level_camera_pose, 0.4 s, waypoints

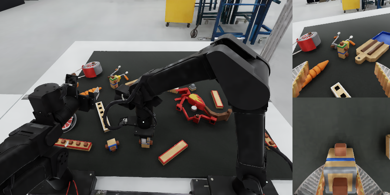R -10 516 360, 0 100 0, 12 0 99, 30. L -233 364 472, 17 14 98, 98 11 -18, 77. Camera 566, -1 66 76, 100 1 0
R497629340500600500512500599030 L442591368517514598598511482077

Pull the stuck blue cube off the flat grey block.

R498604341491600499511502599000 L459571373549495587585523453064
